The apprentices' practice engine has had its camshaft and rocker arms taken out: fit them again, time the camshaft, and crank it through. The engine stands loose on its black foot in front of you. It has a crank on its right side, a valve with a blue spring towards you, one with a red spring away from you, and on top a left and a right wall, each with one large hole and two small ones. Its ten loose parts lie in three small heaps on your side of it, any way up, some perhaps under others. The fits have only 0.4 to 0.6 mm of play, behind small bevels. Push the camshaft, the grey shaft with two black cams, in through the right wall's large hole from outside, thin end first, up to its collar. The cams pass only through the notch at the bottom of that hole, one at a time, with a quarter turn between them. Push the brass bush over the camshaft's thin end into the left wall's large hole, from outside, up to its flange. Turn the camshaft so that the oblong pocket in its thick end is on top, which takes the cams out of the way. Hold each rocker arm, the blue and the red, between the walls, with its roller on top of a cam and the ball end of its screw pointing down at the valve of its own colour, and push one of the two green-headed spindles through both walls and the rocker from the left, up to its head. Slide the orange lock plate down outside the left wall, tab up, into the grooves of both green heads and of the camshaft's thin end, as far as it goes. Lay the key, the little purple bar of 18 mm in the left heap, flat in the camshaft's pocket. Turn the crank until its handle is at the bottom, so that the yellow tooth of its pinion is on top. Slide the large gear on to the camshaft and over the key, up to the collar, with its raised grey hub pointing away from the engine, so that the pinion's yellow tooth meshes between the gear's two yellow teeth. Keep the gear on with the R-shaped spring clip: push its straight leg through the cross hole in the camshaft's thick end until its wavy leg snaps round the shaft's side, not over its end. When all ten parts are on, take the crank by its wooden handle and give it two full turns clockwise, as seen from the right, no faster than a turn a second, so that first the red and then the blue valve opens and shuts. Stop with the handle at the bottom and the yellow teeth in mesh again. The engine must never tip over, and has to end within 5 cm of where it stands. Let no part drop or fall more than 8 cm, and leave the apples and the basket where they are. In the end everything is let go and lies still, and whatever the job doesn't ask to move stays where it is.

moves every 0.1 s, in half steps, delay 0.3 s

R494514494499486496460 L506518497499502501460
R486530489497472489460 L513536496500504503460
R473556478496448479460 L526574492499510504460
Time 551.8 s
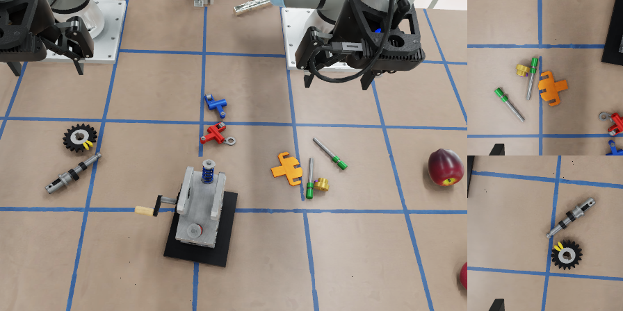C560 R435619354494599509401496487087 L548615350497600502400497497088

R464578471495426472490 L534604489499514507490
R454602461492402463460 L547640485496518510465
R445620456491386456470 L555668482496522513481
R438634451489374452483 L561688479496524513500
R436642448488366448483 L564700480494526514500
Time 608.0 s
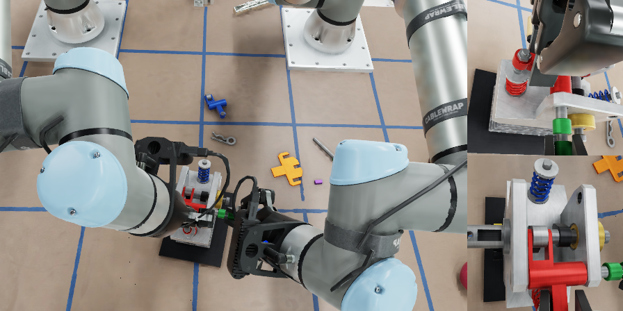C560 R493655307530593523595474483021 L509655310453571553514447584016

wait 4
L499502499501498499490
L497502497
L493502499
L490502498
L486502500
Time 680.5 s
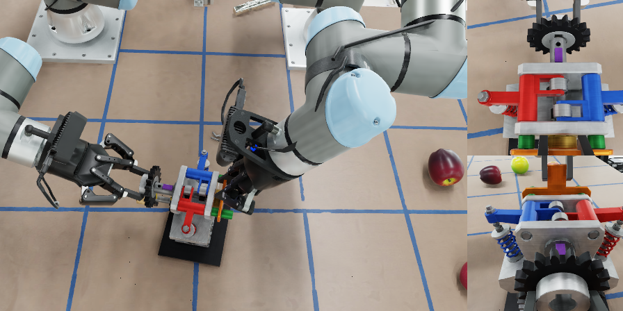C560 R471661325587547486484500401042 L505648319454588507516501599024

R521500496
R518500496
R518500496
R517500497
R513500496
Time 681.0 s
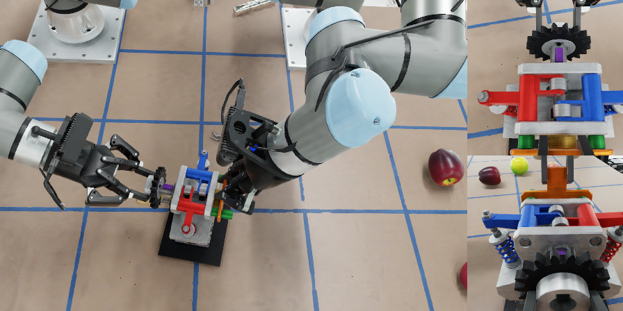C560 R474661325587547486484500401042 L505648319454588507516501599024

R509500497
R506500497
hold
hold
hold
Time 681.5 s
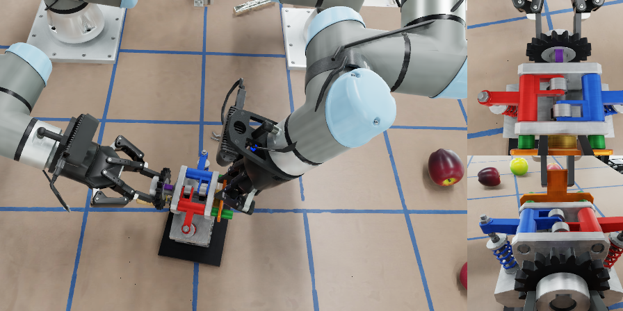C560 R476661324587547486484500401042 L505648319454588507516501599024

hold
R501500499
R503500500
R504500499
R507500499
R510500499
R510498499
R511500497
R514500497
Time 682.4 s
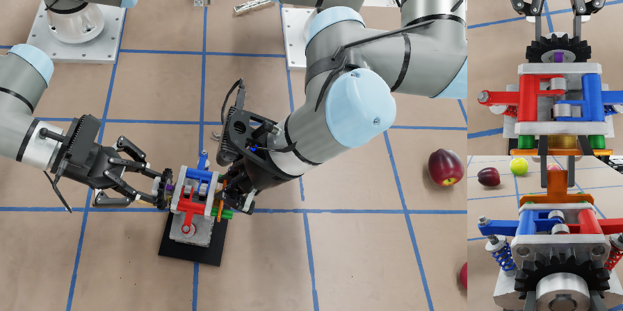C560 R477661324587547486484500401042 L505648319454588507516501599024

R514500497
R517500497
R513500499
R507500499
R504500499
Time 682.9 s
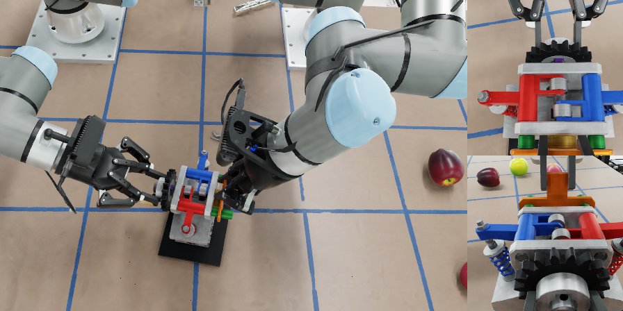C560 R479661324587547486484500401042 L505648319454588507516501599024

hold
hold
R503498500500500500514
R501498501500500500510
R501498501500500500510
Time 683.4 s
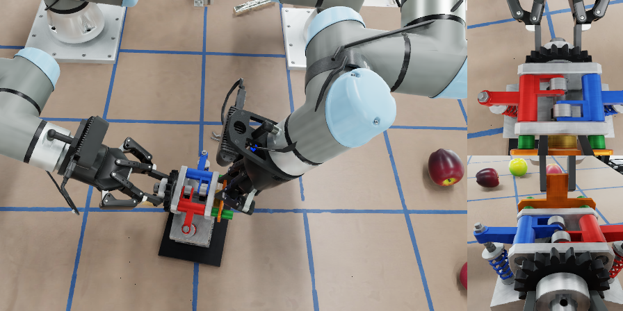C560 R480661324587547486484500401042 L505648319454588507516501599024

R501498501499500501510
R499498501499500501505
R494496500
R486492503
R476486504
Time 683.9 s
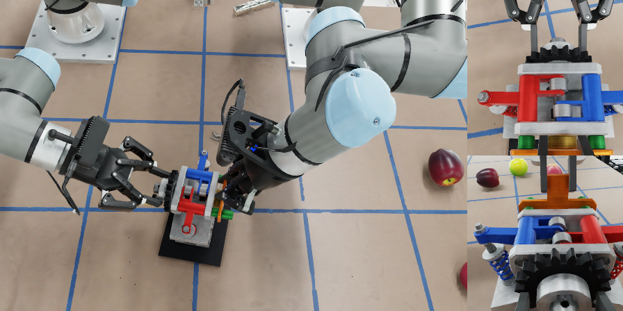C560 R480661324587547486484500401052 L505648319454588507516501599024

R467484507
R462482507
R453474509497498500500
R445466512496496501500
R467460529482482507500
